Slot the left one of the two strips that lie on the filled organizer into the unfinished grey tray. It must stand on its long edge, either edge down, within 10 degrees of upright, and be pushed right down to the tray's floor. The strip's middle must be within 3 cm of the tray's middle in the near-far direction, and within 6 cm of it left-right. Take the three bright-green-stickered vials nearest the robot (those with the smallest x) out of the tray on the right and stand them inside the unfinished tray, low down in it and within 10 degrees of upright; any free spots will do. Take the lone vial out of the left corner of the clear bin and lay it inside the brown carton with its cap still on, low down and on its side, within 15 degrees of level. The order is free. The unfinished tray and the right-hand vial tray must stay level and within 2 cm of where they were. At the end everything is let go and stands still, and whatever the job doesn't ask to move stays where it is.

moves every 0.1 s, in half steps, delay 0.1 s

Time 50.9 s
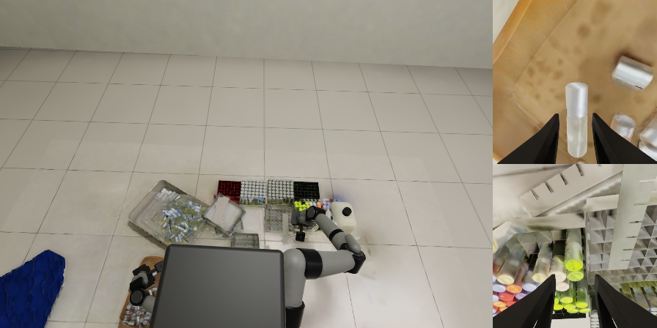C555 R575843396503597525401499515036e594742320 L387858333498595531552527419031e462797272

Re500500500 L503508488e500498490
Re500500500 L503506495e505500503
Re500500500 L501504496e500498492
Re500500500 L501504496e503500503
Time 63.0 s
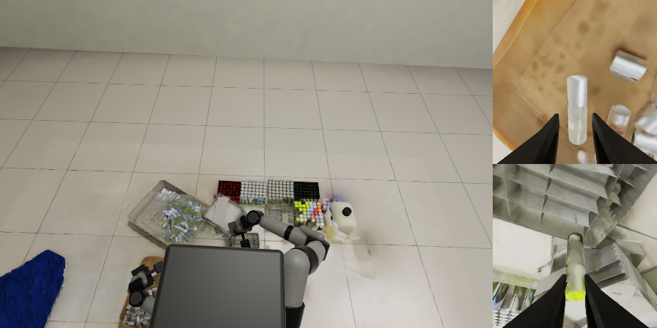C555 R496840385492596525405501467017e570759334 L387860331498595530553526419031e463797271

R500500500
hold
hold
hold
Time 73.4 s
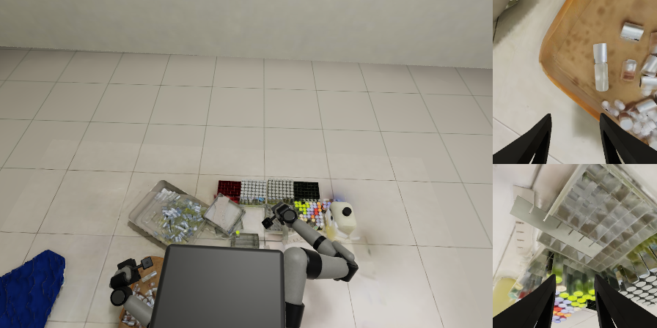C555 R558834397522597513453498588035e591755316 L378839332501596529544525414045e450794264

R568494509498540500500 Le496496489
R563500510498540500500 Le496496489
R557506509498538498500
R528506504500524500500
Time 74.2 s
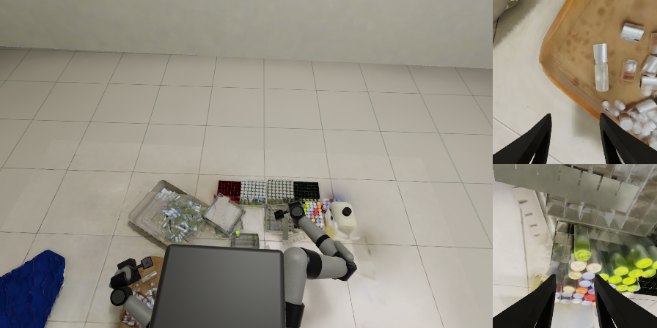C555 R574839399526596504484500599035e590757317 L379839332501596529544525414045e449794263

R502508511
R505510507
R507508508
R507506508
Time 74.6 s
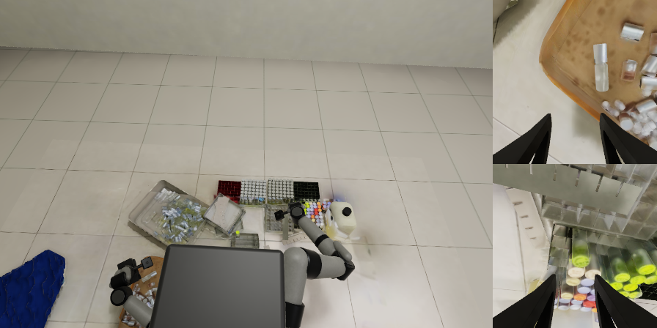C555 R575841400525597504483500599035e589758318 L379839332501596529544525414045e449794263

R507506508
R505506505
R505500505
R503496507
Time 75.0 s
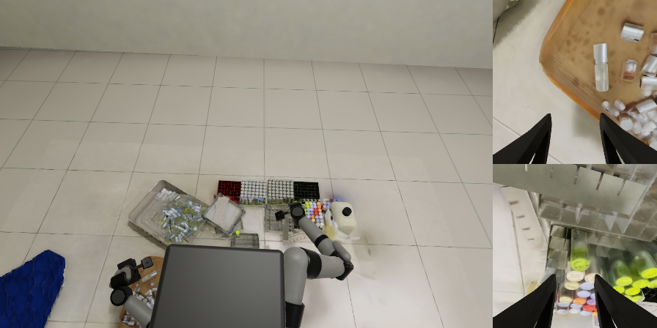C555 R575843400525597504483500599035e589759318 L379839332501596529544525414045e449794263

R503494507
R503494507
R503494507
R503494507
R503494507
R503494505
R501496504
hold
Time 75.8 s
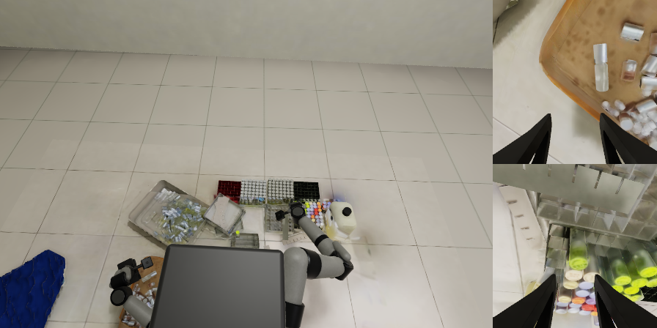C555 R576843401525597505483500599035e588759318 L379839332501596529544525414045e449794263

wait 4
R500504502500502500500
R498510502
R498510502
R496512499
R497516497
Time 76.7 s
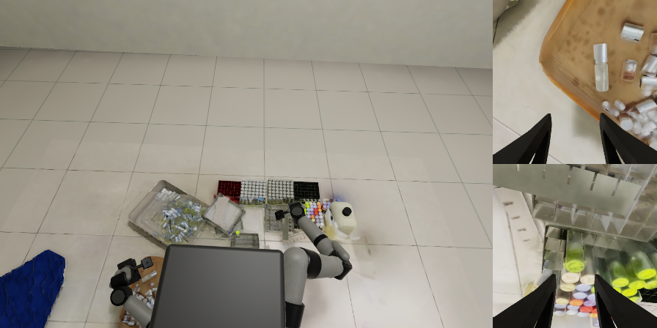C555 R575844402526597505484499599035e588760319 L379839332501596529544525414045e449794263

R497514495
R499516496
R500518498
R500516498
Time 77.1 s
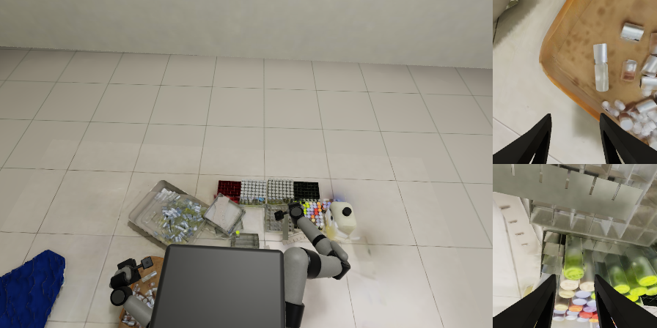C555 R575846402526596505484499599035e586761319 L379839332501596529544525414045e449794263

R498514498
R500516498
R500514498
R499512496
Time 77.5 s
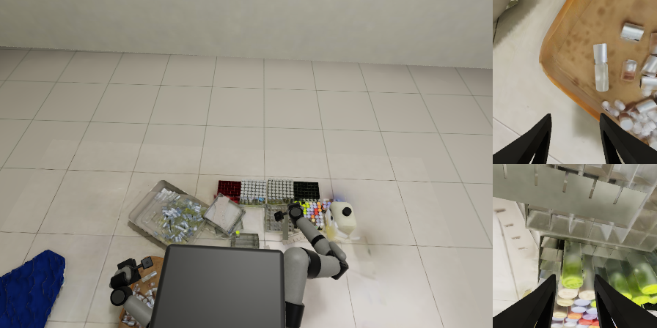C555 R575849402526597505484499599035e585762320 L379839332501596529544525414045e449794263

R500510498
R500508498500500500495
R501506496498500500495
R499504496498500502490
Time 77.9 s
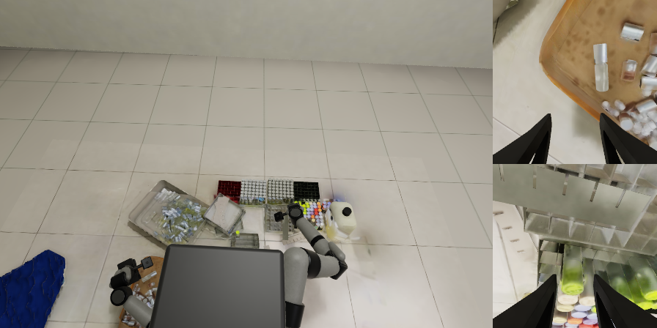C555 R575849402526597505484499599030e585763320 L379839332501596529544525414045e449794263

R501502496498500502490
R503502497500502500490
R501502496500502500490
R501502496498502500491
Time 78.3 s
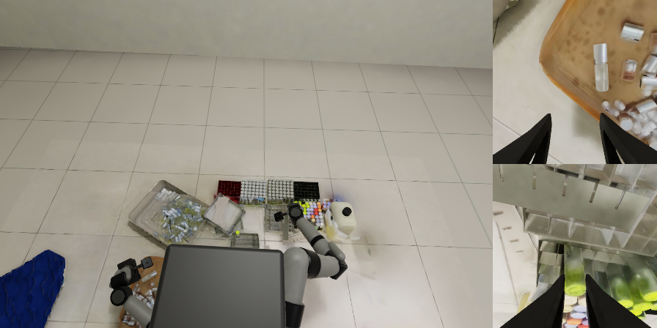C555 R575849402525597505483499599018e585763320 L379839332501596529544525414045e449794263

R501504496498502500491
R501502496498502500495
R500500500500500500495
R500500500500500500495
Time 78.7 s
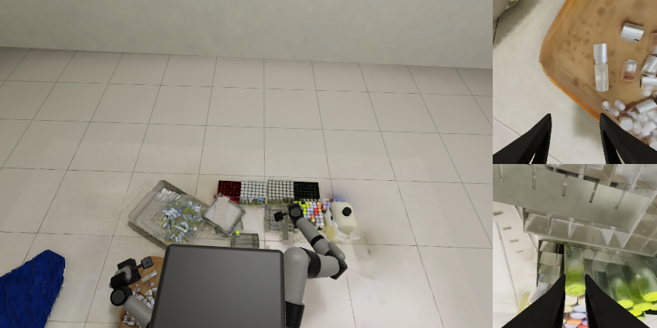C555 R575849402525597505484499599017e585762320 L379839332501596529544525414045e449794263

R500500498500500500505
hold
R500480500
R500458500
R500440500
R502432502
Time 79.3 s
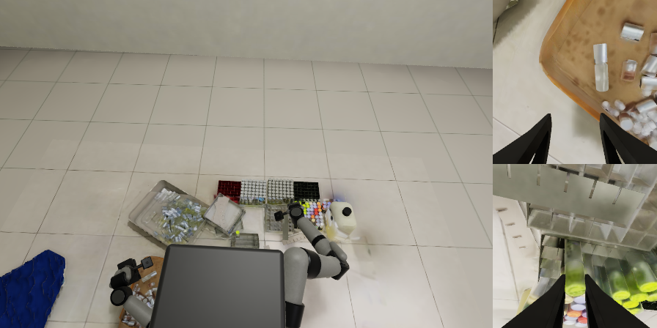C555 R575844402525597505483499599017e587760319 L379839332501596529544525414045e449794263

R497420497500498498500
R488412491498494500500
R469442483498478500500
R455478480498466498500
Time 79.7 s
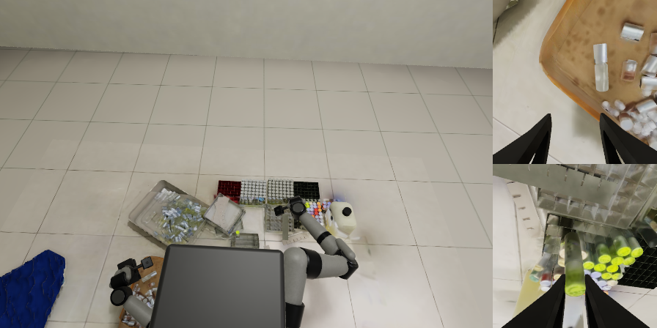C555 R572828403525596509477497597017e592753318 L379839332501596529544525414045e449794263

R441502471496460499500
R439506472496460499500
R443498479500460500500
R441498479500460500500
